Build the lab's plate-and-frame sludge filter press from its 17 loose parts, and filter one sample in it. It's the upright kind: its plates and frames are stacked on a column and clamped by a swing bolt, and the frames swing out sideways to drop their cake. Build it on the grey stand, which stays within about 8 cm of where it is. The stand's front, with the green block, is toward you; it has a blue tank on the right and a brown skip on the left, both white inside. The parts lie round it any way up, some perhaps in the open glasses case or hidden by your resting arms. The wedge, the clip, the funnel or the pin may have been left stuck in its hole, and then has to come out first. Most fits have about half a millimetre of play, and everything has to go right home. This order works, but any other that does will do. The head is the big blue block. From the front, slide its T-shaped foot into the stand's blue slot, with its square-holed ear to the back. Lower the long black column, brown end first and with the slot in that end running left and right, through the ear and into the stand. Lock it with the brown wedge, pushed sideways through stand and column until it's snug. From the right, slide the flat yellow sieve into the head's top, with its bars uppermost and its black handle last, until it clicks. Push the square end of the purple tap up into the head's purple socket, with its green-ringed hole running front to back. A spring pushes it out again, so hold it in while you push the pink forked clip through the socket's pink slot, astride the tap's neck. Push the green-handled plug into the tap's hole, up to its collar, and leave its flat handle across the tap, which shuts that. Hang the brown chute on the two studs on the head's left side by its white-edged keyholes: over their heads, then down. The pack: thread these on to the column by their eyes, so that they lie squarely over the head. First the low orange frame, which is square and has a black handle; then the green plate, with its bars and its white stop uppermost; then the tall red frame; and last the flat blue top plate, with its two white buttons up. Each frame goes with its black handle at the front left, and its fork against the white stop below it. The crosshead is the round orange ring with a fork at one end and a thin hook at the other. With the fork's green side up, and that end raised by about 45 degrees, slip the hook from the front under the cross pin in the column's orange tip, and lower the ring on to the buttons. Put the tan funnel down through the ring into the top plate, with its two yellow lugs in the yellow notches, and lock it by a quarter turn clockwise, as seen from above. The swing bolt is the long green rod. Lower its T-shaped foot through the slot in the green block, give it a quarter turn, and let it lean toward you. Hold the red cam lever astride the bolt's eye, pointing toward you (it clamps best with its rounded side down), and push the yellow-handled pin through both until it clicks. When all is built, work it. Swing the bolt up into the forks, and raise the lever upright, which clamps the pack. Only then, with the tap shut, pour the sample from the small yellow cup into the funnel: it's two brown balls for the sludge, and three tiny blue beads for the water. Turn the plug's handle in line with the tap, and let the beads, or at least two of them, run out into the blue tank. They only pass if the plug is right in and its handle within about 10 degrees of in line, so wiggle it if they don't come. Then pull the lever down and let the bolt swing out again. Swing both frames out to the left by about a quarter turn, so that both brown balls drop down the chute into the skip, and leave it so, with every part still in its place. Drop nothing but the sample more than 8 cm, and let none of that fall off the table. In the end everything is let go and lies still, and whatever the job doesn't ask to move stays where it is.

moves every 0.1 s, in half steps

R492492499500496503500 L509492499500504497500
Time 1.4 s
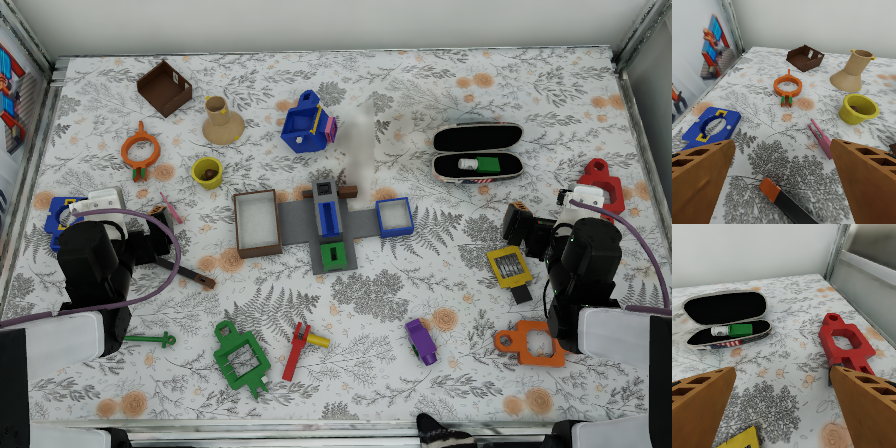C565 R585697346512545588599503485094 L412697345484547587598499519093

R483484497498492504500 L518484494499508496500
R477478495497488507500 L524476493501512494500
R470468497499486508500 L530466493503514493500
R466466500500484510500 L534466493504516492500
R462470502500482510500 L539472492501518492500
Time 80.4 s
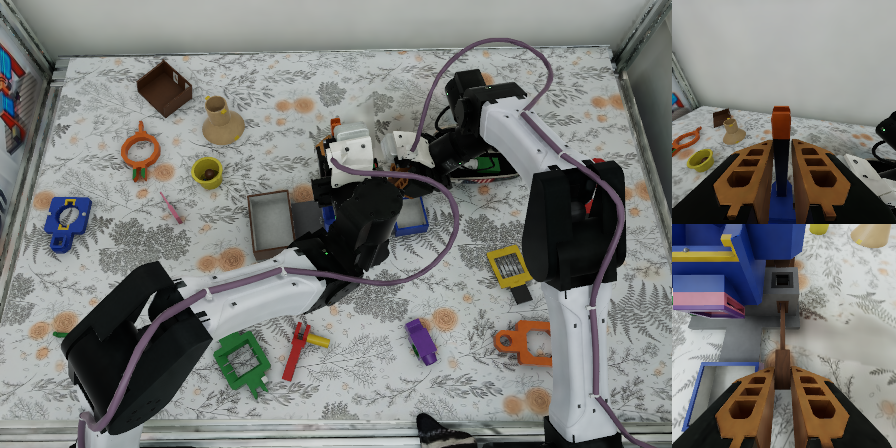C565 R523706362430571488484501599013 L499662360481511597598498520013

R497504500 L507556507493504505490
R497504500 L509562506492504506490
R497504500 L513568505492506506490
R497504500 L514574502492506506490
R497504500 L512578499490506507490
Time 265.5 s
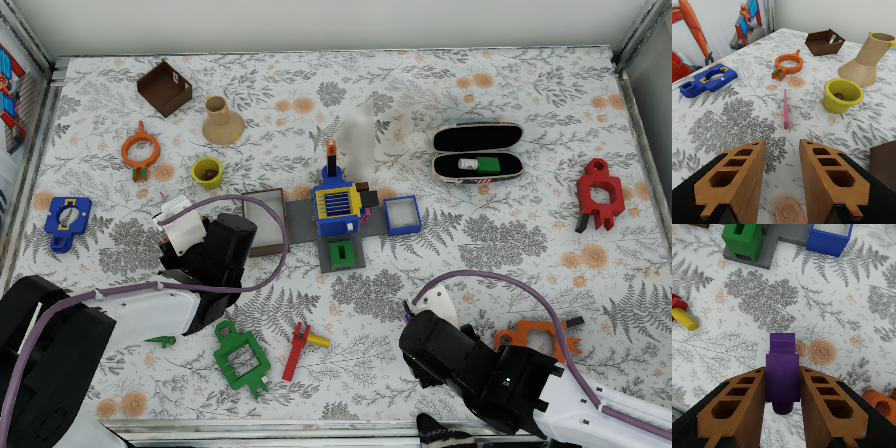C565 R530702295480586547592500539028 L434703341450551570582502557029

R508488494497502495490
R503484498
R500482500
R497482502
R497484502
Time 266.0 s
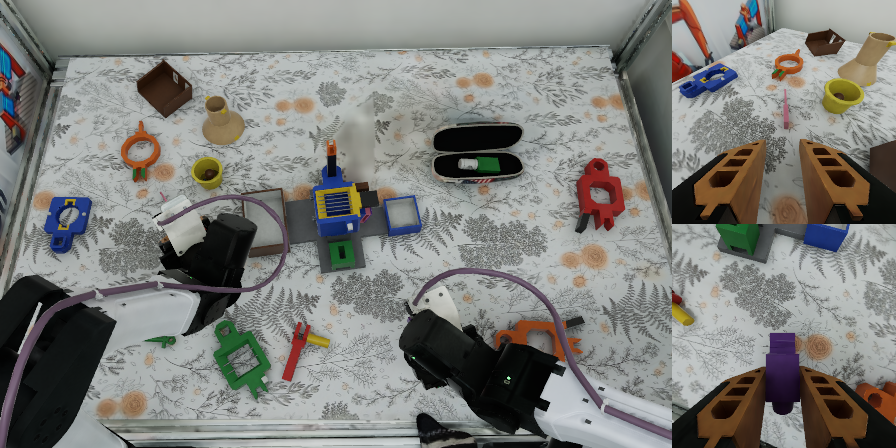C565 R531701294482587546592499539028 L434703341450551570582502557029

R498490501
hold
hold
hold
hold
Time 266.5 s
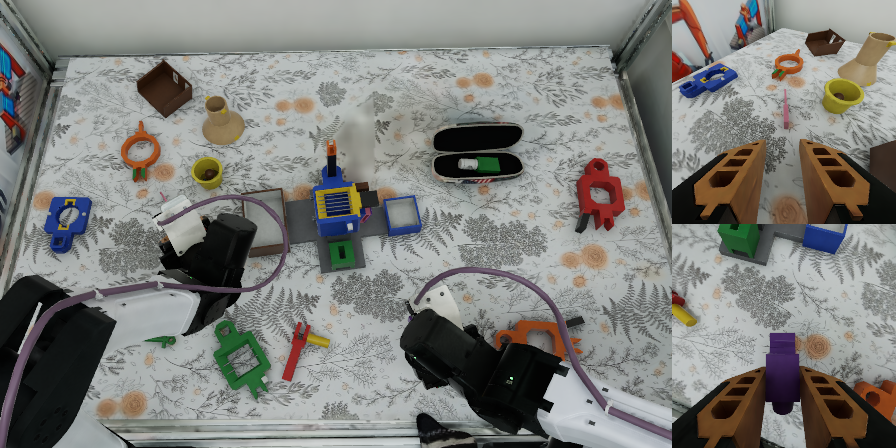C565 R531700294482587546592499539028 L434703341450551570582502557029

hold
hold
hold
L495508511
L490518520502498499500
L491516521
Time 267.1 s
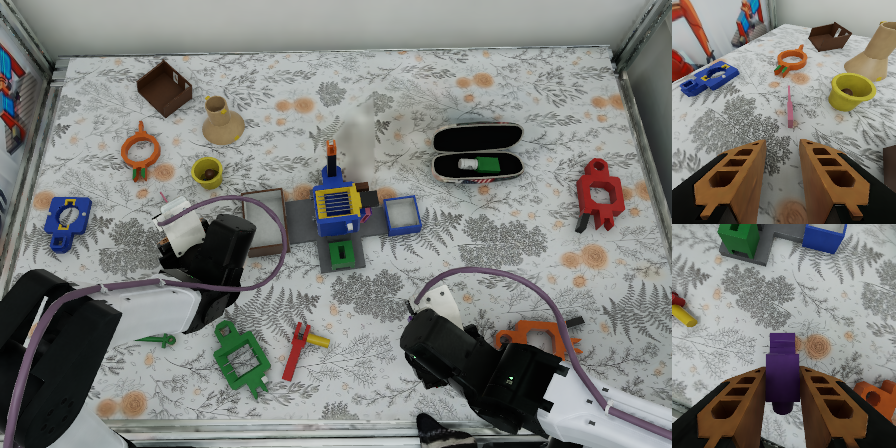C565 R531700294482587546592499538028 L432706341448552568581506558029

L495508531507500495500
L500500537510502493500
L504496537510504490500
L507496537510504490500
L511494539512506489500
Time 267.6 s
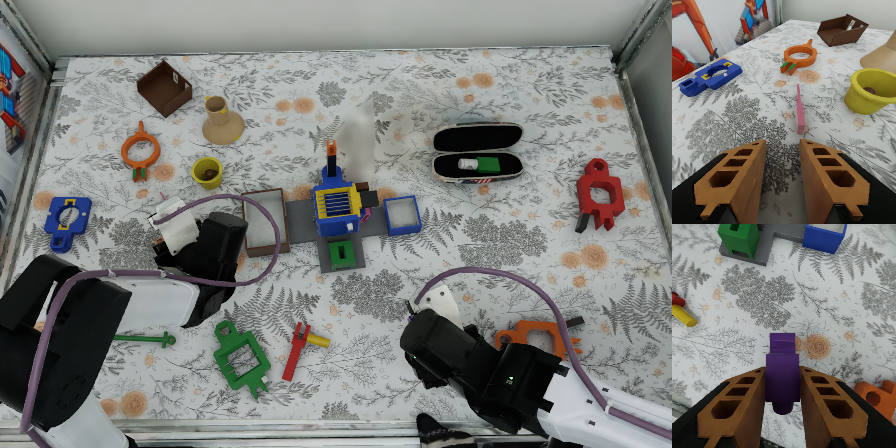C565 R531700294482587546592499538028 L428708342445552566580508560029

L512496541510506490500
L512492538509506489500
L513490540511506487500
L516488543512508486500
L517490544513508488500
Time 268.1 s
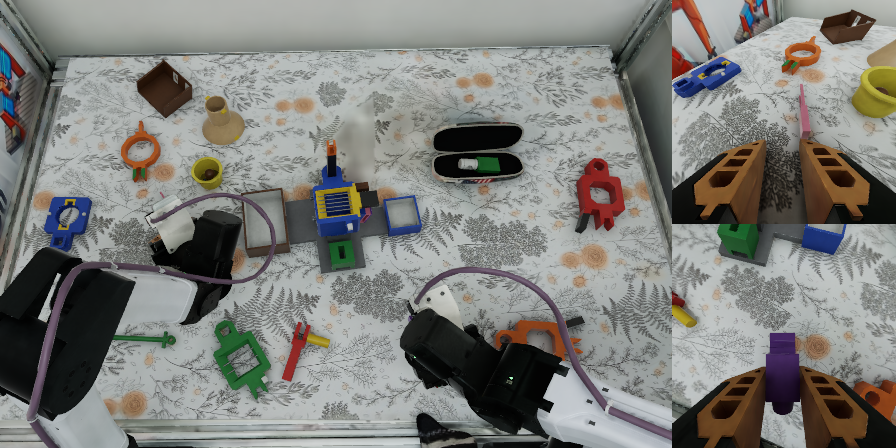C565 R531700294482587546592499538028 L426710344445552566579508560029

L519490540512508489500
L521490536509508489500
L519490530507506490500
L521490529507506490500
L520488528507506490500
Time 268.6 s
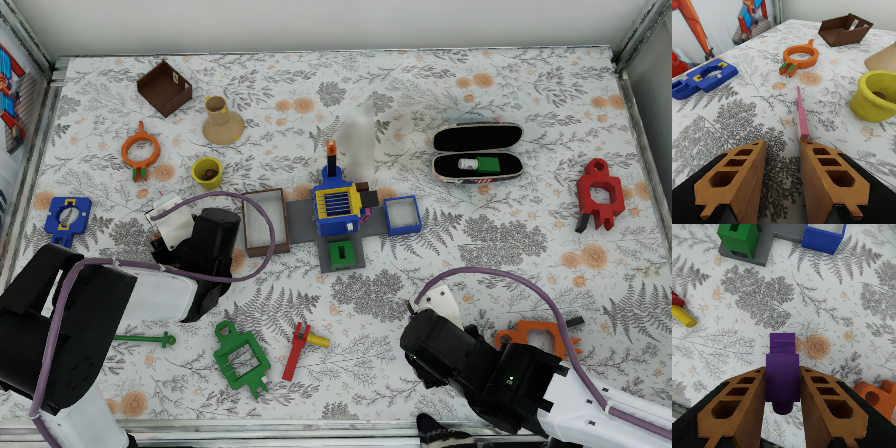C565 R531700294482587546592499538028 L426710345445551566580507560029

L520488528507506490500
L516490523507506490500
L512492516505504494500
L505494511505502497500
L503494508
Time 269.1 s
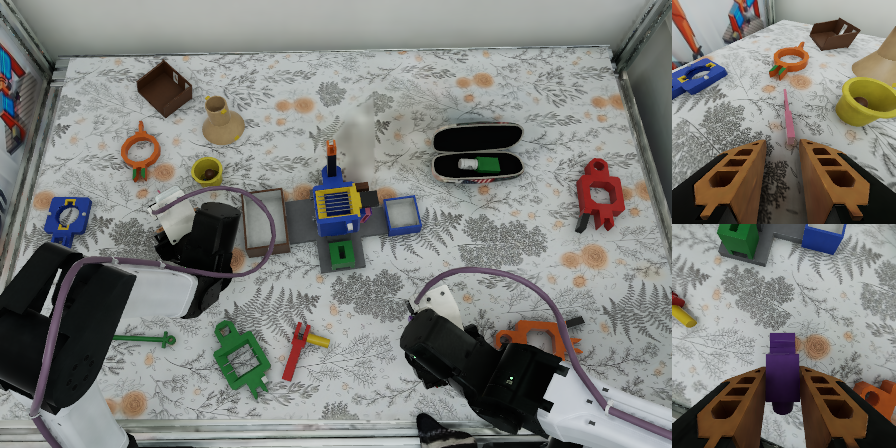C565 R531700294482587546592499538028 L428710348449552569581503558029

L501496504
hold
hold
hold
hold
L498502504500494500500
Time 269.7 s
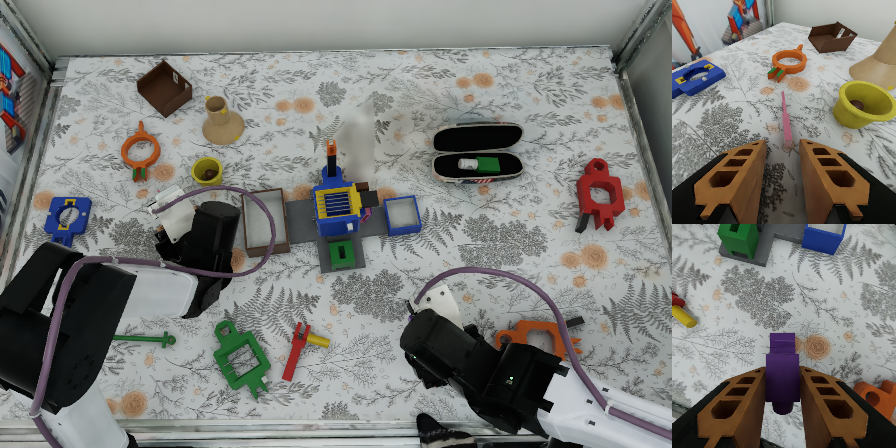C565 R531700294482587546592499538028 L429709349450551570582501558029

L499504508500490500500
L495506511500486500500
L491510504497480502500
L487512492495482503500
L486510483495486506500
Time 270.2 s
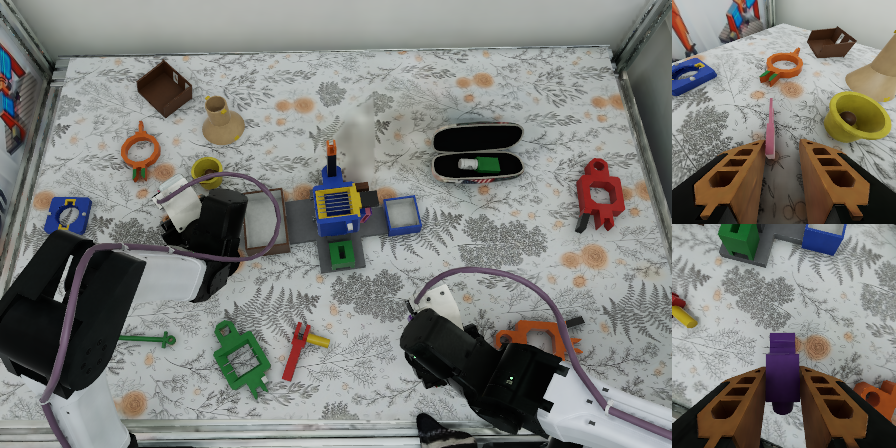C565 R531700294482587546592499538028 L430709353448551569579498562029

L485508479495490506500
L486506480495492506500
L488506479495492506470
L489506481495492506470
L490506483495494506489
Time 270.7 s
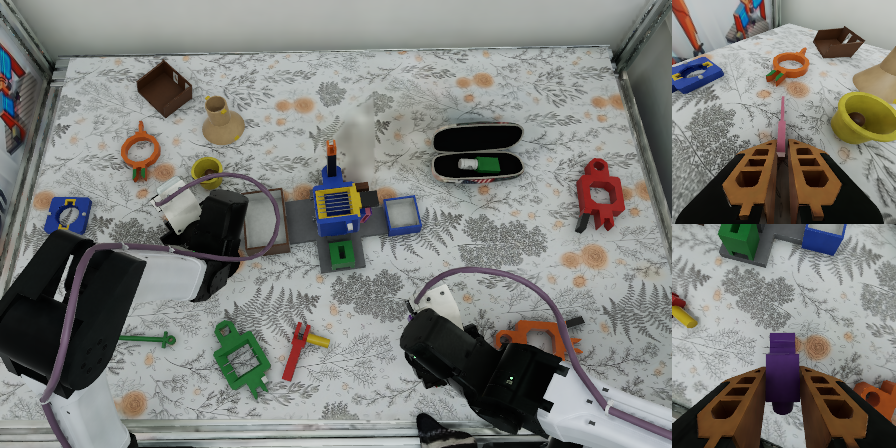C565 R531700294482587546592499538028 L429710352445551566577499564006

L491506487496496505494
L494506492495498503494
L498506494497500502494
L499490496
L500474497
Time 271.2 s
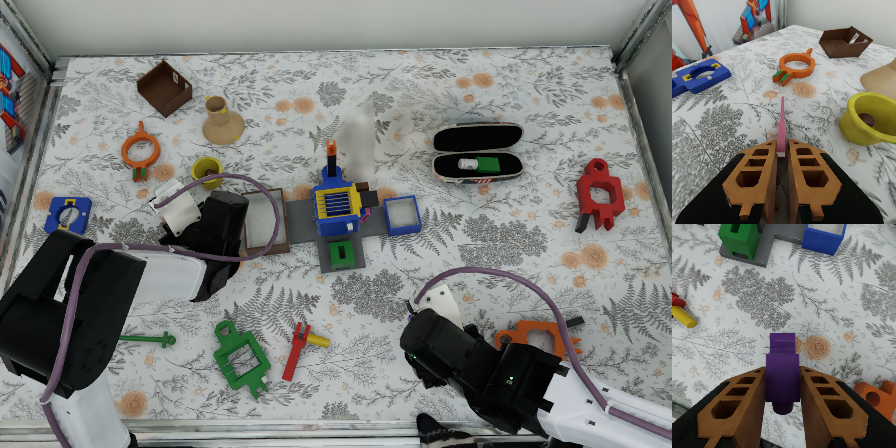C565 R531700294482587546592499538028 L427710351442550565575501566006

L502450499
L504426502
L507428507
L509440513508502494494
L508462511507502495494
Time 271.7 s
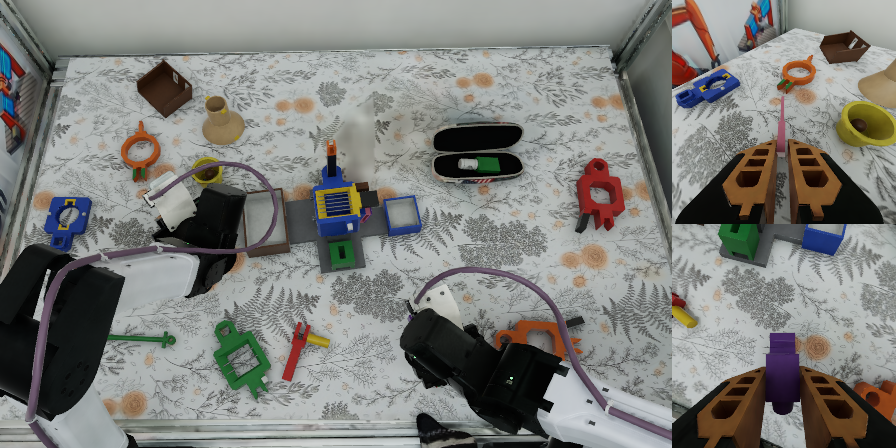C565 R531700294482587546592499538028 L427704350442552562575506566006

L507472510507502495494
L508470514509502496494
L509466516511502495494
L509468516511502495494
L508472514511502495494
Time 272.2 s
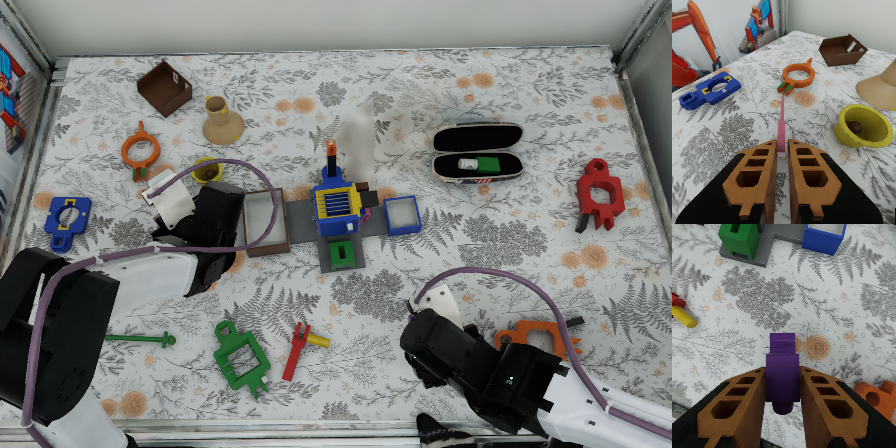C565 R531700294482587546592499538028 L427702350442552563575505566006

L506486508505502497494
L503498505
L503500505
L503500505
L505500504
L504502502
L504502502
hold
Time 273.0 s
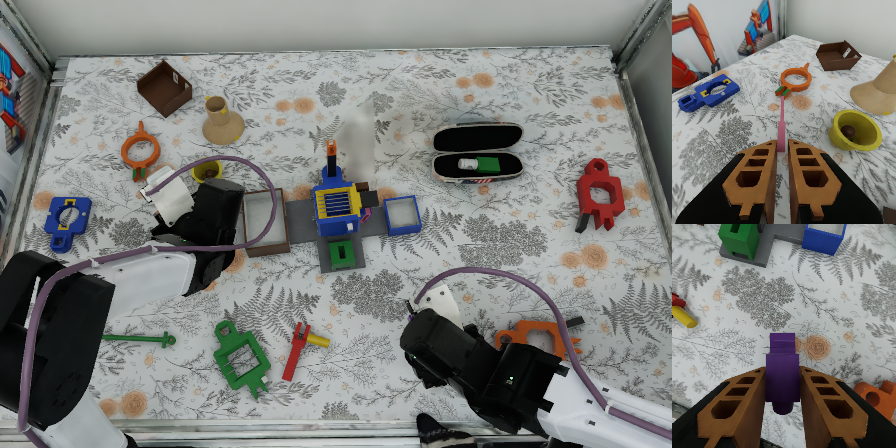C565 R531700294482587546592499538028 L427700351443551564576502566006

hold
hold
hold
R516480484501492502490 L498488484
R531462468502486503490 L497476465500502503494
R547446452501482502490 L494466447500504503494
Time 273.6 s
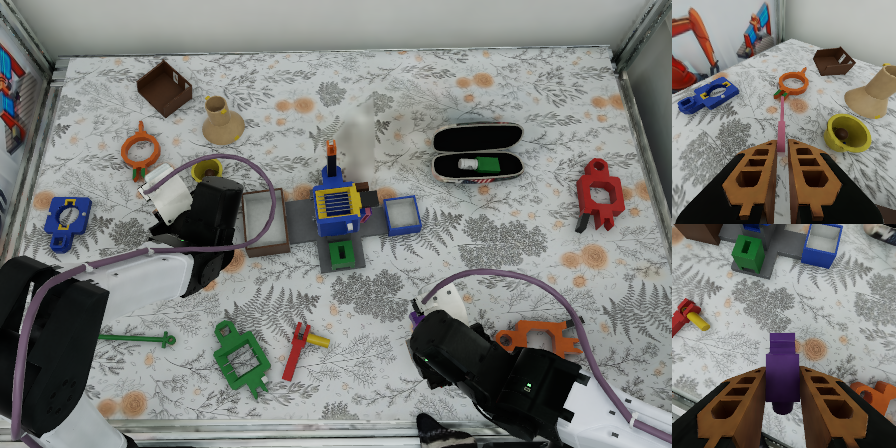C565 R532694294476583550592503540028 L428697351444550567576498565006

R546472450495484493490 L492480444495504503494
R553482450492472489490 L492480417487506509494
R557478452493458490490 L496476392483508514494
R550478460493454493490 L505476383482508516494
R535480470493456497490 L506478395484506519494
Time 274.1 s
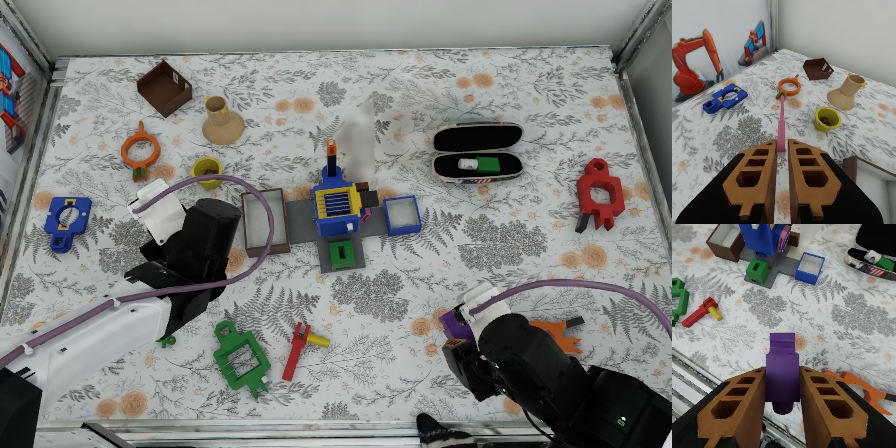C565 R542683291467579552586502550028 L433685339452548573582496557006

R515496472492454496490 L499494405482500520494
R506506471489454495490 L493504404480500524494
R500502476491456501490 L492504413482498523494
R493498480493458505490 L493502424485498523494
R488496484495462506490 L494504433486496522494
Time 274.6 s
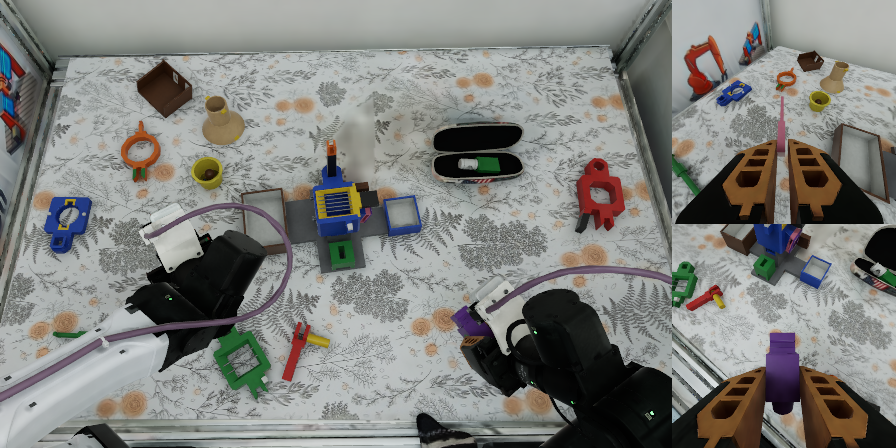C565 R546682292462580547578501563028 L439682326454551573586503551006

R484498484495462506490 L497496441491498521494
R482498486493464507490 L500484446494498519494
R483500487493466507490 L500480448497498520494
R483500493494464509490 L510478449497500520494
R482498498495460511490 L517482448496502522494
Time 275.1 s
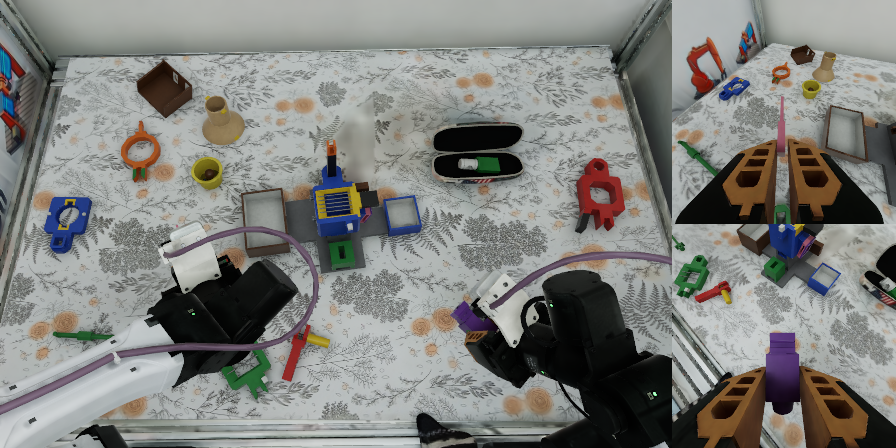C565 R546681294456579541569501573028 L447679319458551575589506546006

R480496502497460512490 L524486448496502525494
R476494505498458514490 L524492448494502529494
R471492511500454517490 L528496450495504531494
R470492519504454519490 L533494454496506532494
R469492525505454521490 L540494459497508534494
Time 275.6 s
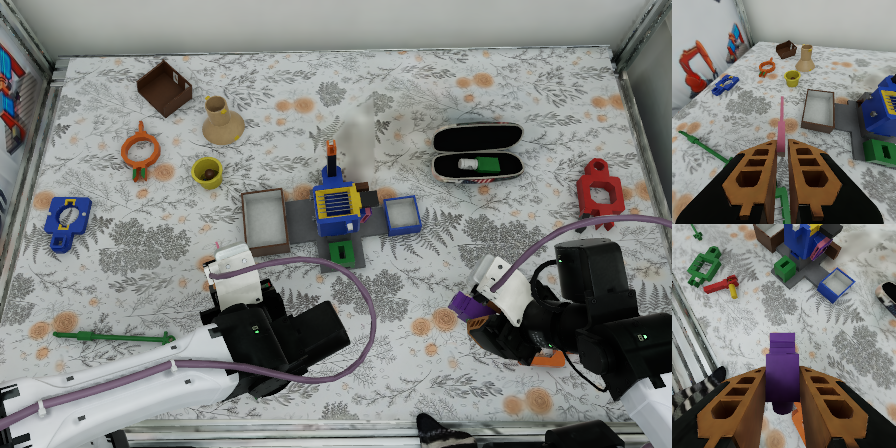C565 R546683299448580530555504583028 L462678311462552576592511538006

R470490519507460520490 L522494469499506533494
R467490526508460521490 L522498479500506532494
R466488532509460523490 L528502485499508533494
R465494540507458524490 L550504487499512533494
R469492529508466521490 L535504490500510532494
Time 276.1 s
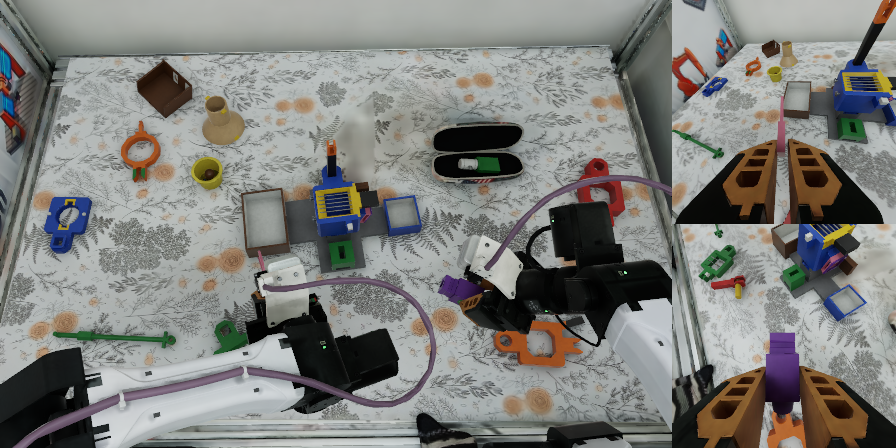C565 R544685307440578520538505593028 L476679308465552578594516531006

R464494533508464521490 L534510496500510532494
R464498538506464523490 L536516502499510533494
R462506550505462524490 L551522506498512536494
R466504534502468523490 L537518503500512534494
R462506537502470523490 L534524510498512536494
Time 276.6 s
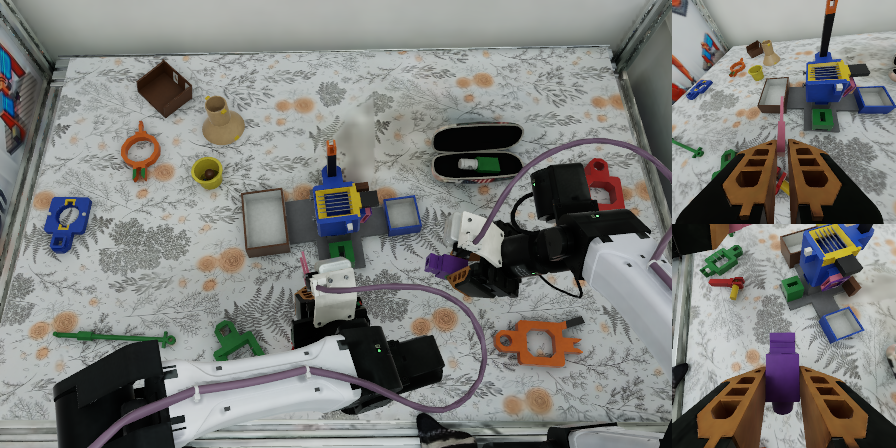C565 R541688317435575512521503598028 L489682308468551579595519527006

R458510545502468523490 L536526516500512534494
R454518555500466524490 L550534526499512533494
R460514533499472523490 L531530520499510530494
R458514530497474524490 L527532525503510528494
R453516531496472522490 L525534529501508526494
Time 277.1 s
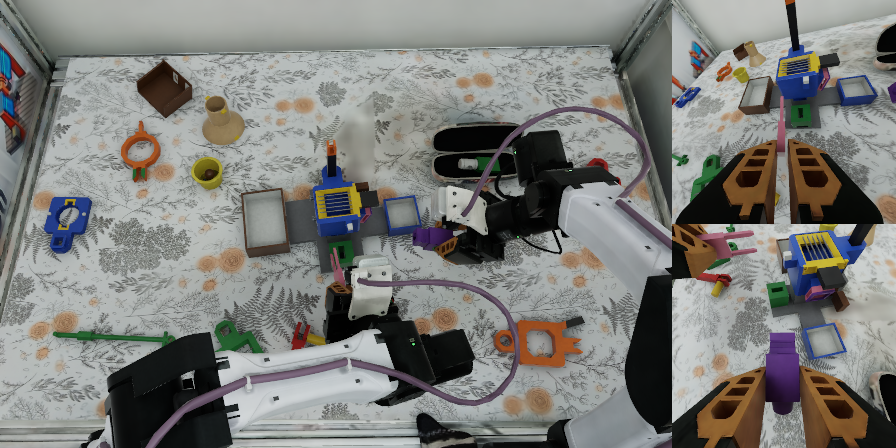C565 R537692332431572506506498600028 L501687312470551580595525519006

R445526544493470522490 L537540538503508525494
R453522514488476521490 L521534529503506525494
R456518497485480520490 L517540537503506525494
R460514489482484520490 L520542545503504525494
R463512490481486518490 L519540543503504522494
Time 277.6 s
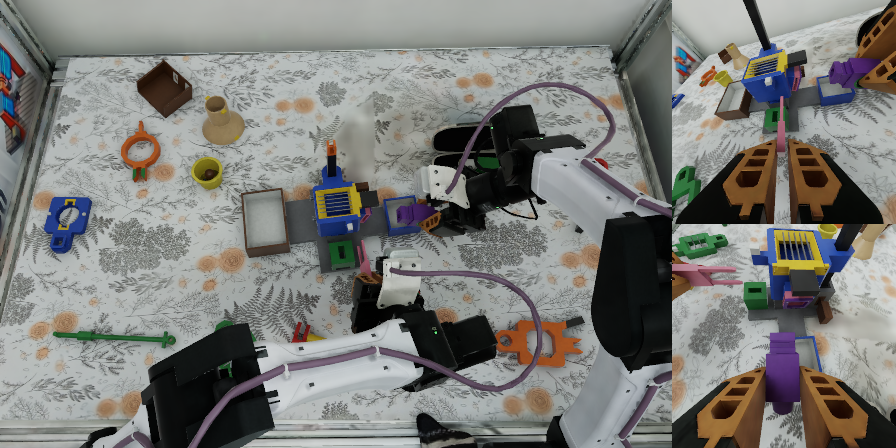C565 R532697344429570502496492600028 L511692317472552581595528515006

R462518488478486518490 L504534529503502522494
R462522485478486518490 L486524515503502522494
R460522489478488518490 L483516510505500521494
R462524485477488516490 L481516508504500519494
R467516474477490516490 L479516508504498519494
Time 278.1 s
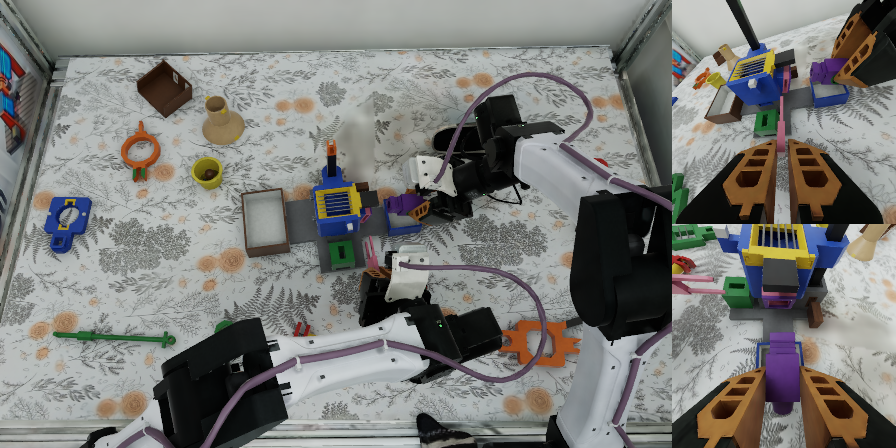C565 R529701350428570500491491599028 L513694319473551581595529513006

R467514472477490516490 L479516508504498519494
R468512469474492516490 L480514507506498518494
R466512470474492516490 L481508504503498515494
R468512466474492516490 L484500502503500510494
R468508459473494514490 L489496498500500507494
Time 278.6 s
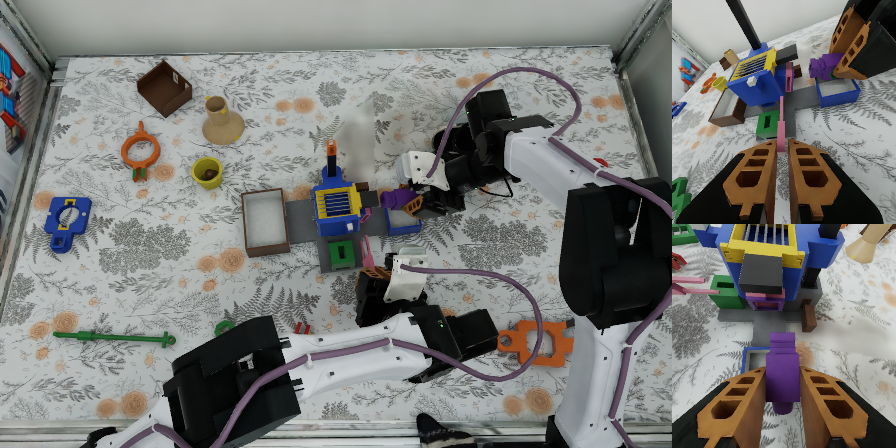C565 R526702353428569499489490599028 L511696320469547582593535515006

R466504456473494514490 L493498497
R463502455473494514490 L493500497
R467502457473496514490
R474504457473498514490
R481506460473498514490
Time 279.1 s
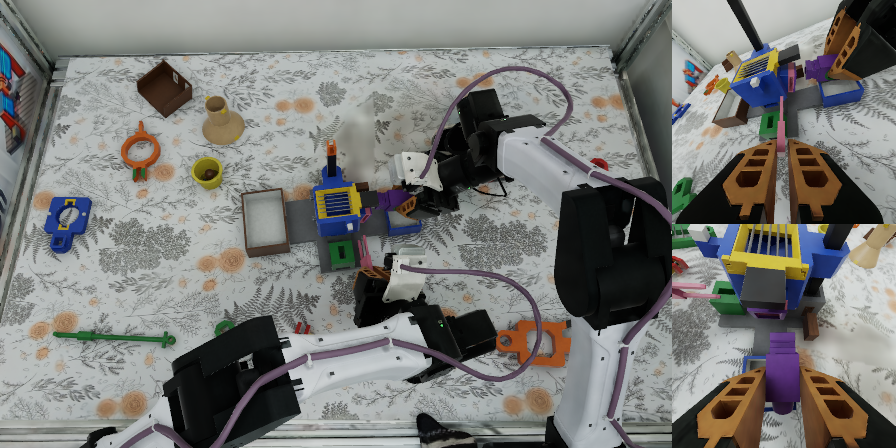C565 R524701353428569498487490599028 L510696320468547583592537515006

R481506460473498514490
R481506460473498514490
R481506460473498514490
R485506462475498513490
R487504468480498510490
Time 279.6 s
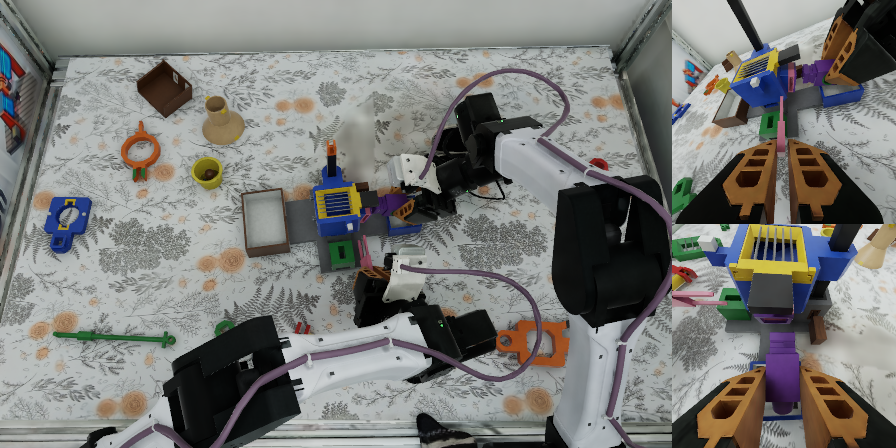C565 R522702350425566493487496599028 L510696320468547583592537515006

R491500477486498508490
R494500485492498506490
R499500491
R500502497
R502504499
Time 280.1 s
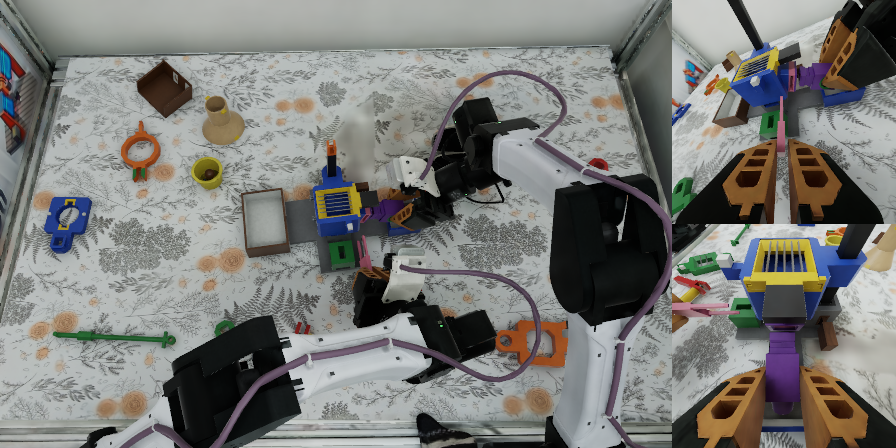C565 R521702348423563489487501599028 L510696320468547582592537515006

R503504500
R503504500
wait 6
R501502502500502497490
R498502501
R498500504502504496490
R496498505505504497490
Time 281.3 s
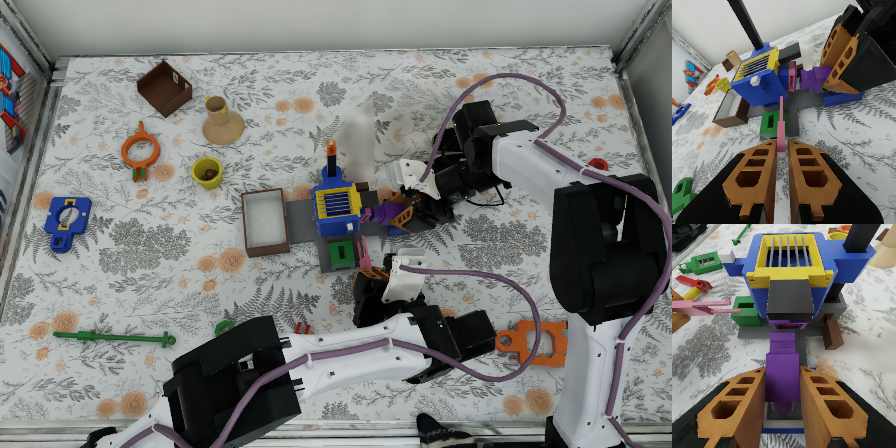C565 R521702347423563488487502599028 L510696320468547582592537515006

R496496508505504497490
R495494511507502495490
R495494511508502497490
R495494511508502497490
R495494511508502497490
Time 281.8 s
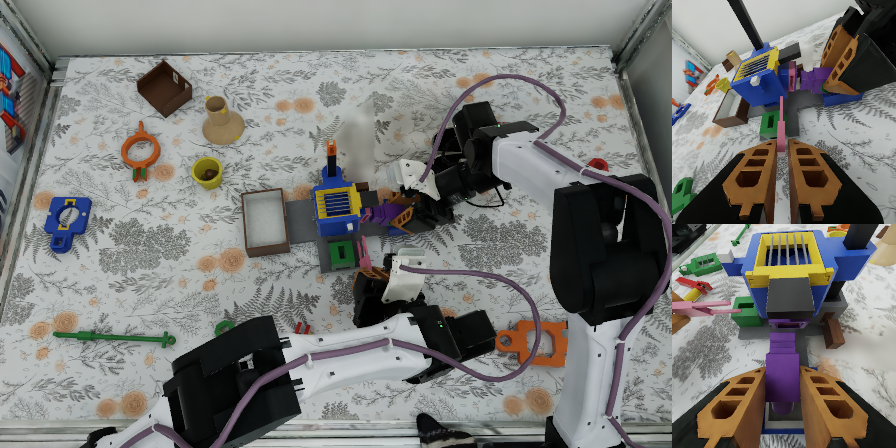C565 R521703346423563488488504599028 L510696320468547582592537515006

R496494508508502497490
R496494508508500497490
R497494507505500497490
R501496504
R501496504
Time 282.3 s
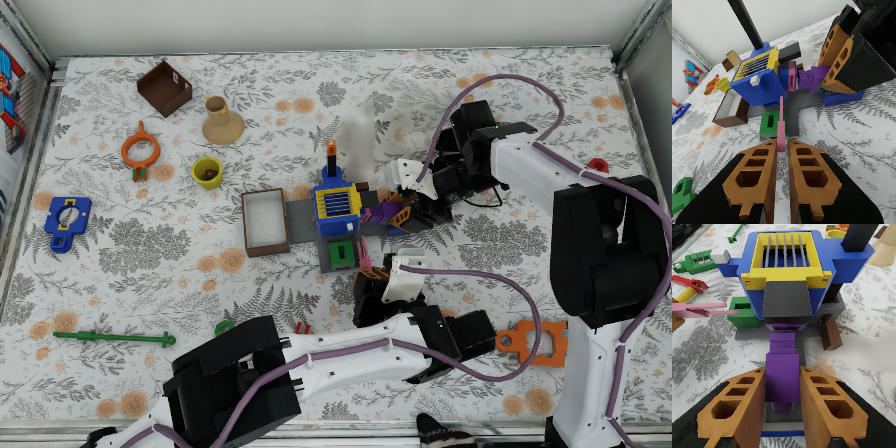C565 R520703347424564490488502599028 L510696320468547582592537514006

R501496504
R501496504
R501496504
R501496504
R501496504
R501496504
R501496504
R501496502
R501496502
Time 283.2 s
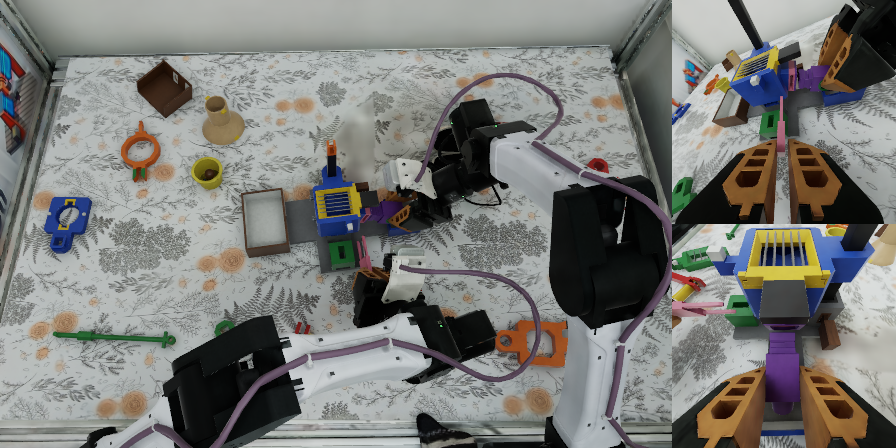C565 R520703348425566491488501599028 L510696320468547582592537514006

R500496500
R500496500
R498494501
R496492501501500504490
R492490503
R491488501502498506490
R490488503500498507490
R490488503499498506490
R491490501499498506490
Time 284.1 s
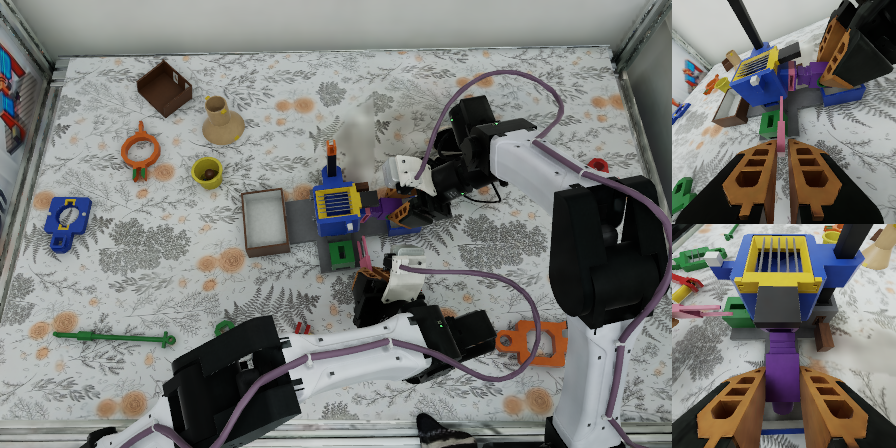C565 R520702349425565492488499599028 L510696320468547582592537514006

R492494499497498507490
R492498496496498505490
R492498496495498506490
R492498496495498506490
R491500494495498506490
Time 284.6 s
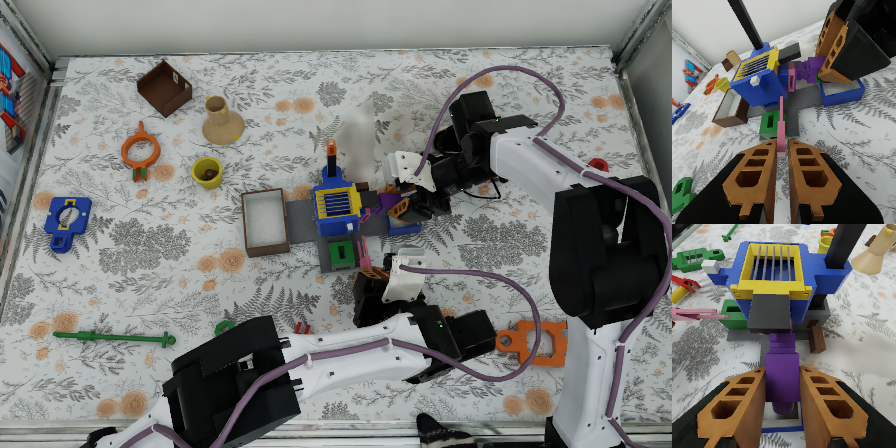C565 R520700350424565493488497599028 L510696320468547582592537514006

R490504490492498506490
R488504487492498506490
R487502485492498506490
R486502483492498506490
R486502483492498506490
R486502483493498505490
R486502483493498505490
R486502483493498505490
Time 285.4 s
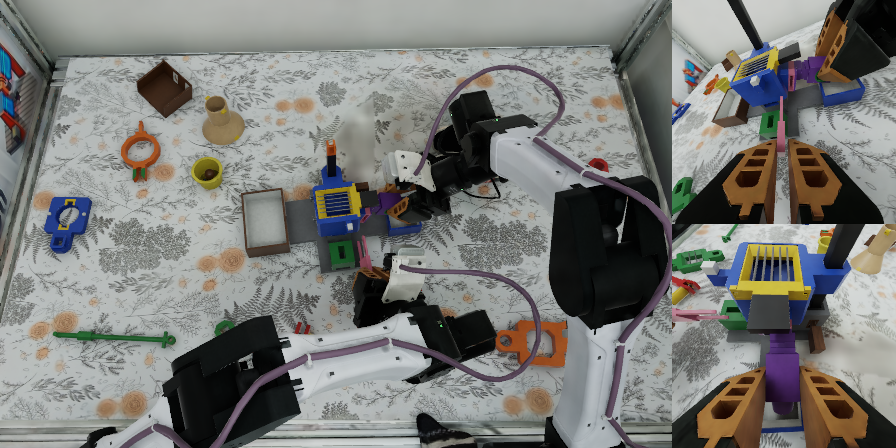C565 R520700350424565493489497599028 L510696320468547582592537514006

R487502485493498505490
R487502485493498505490
R488502487496498505490
R488500487496496505490
R489498491498496504490
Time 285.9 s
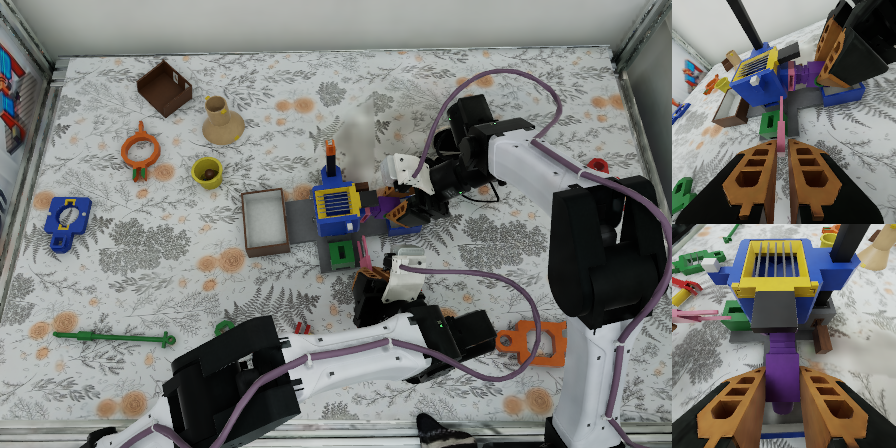C565 R519701349424565492489500599028 L510696320468547582592537514006

R490494497
R490494497
R492494496
R492494496
R492494496
R492494496
R492494496
R492494496
R493494497
R493494497
R493494497
R495496496
R495496496
R495494493
R495496493
R496496491
R496496491
R496496491
R496496488
R496496488
R497496485
R497496485
R494494485
R493494487
R490492490
R489492491
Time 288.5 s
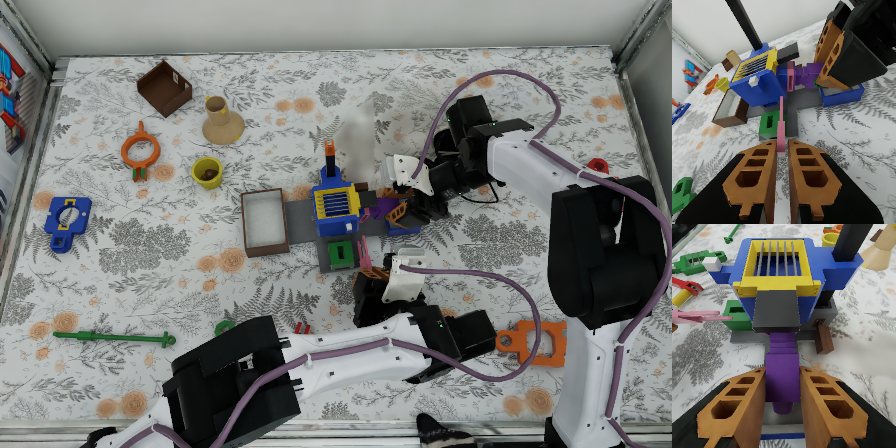C565 R519701348424565491489500599028 L510696320468547582592537514006

R490492490
R493492493
R495492493
R497492495
R497492495
R497492495
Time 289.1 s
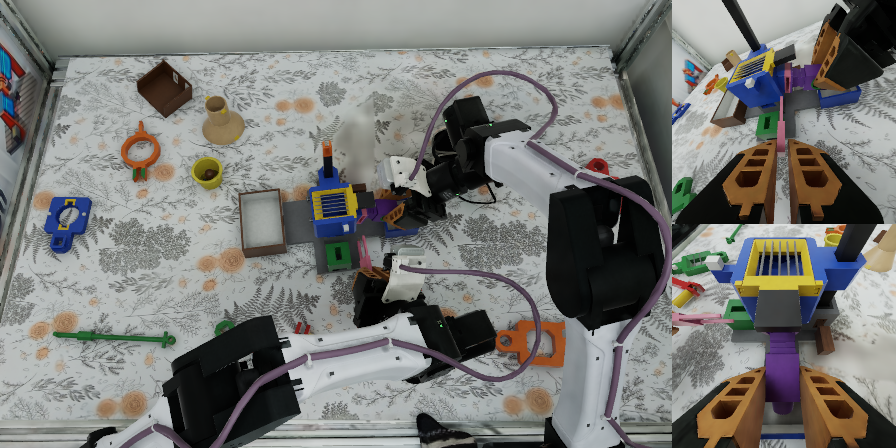C565 R518701348424565490488500599028 L510696320468547582592537514006

R498492497
R500492500
R517498503499504496490
R522500504498506494490
R521500502498506494490
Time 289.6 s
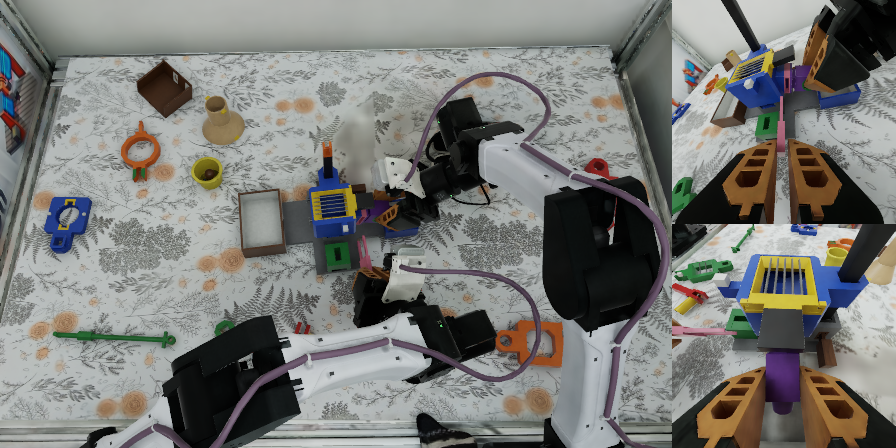C565 R515700347422562489485499599028 L510696320468547582592537514006

R521500502498506494490
R520500503498506494490
R520500503499504496490
R516502501
R513500501
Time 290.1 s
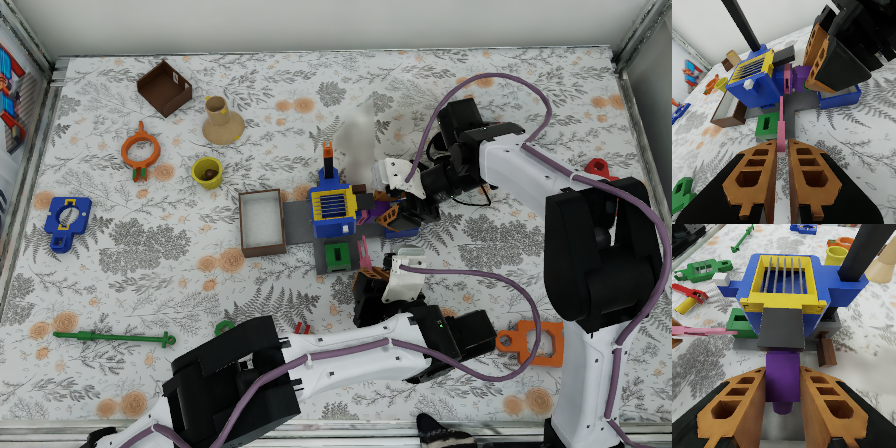C565 R515700347422562490486499599028 L510696320468547582592537514006

R513500501
R510500500
R510500500
R504498499
R499498498497502500490
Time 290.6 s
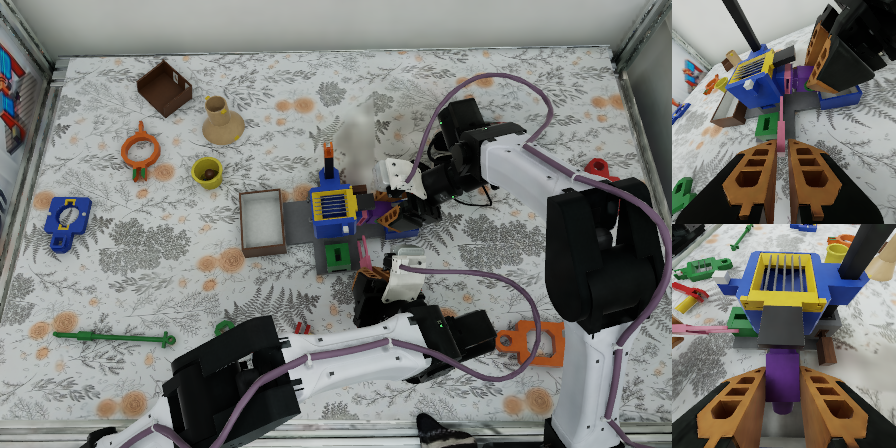C565 R516700346423563490486499599028 L510696320468547582592537514006

R493496497
R488494497
R482494496496504501490
R478492493
R475490496
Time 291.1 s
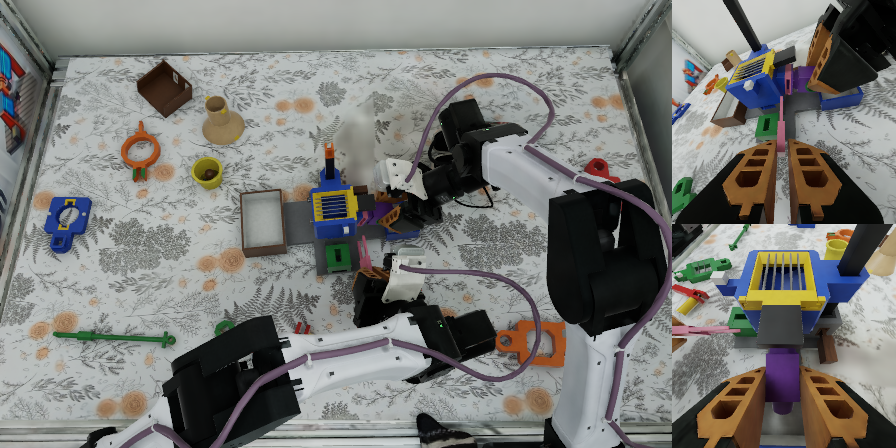C565 R516700346424564490488501599028 L510696320468547582592537514006

R474488499501500504490
R474488499502498506490
R473486500501498509490
R470484499501496509490
R469482498503496510490
R469482498503496510490
R469482498503496510490
R469482498503496510490
R469482498503496510490
R470484499501496509490
R472484498501496509490
R473484500503496510490
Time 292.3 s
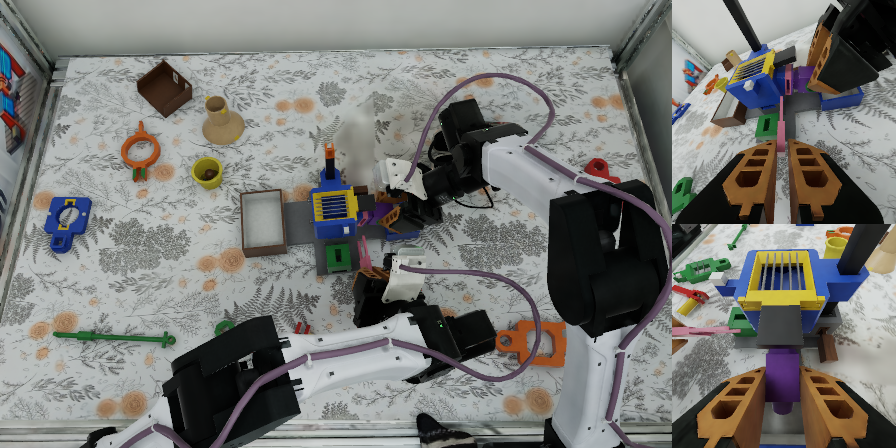C565 R516700346424565490489502599028 L510696320468547582592537514006

R473484500503496510490
R476484500504496509490
R480484502504496509490
R483484504504498509490
R488486504504498509490
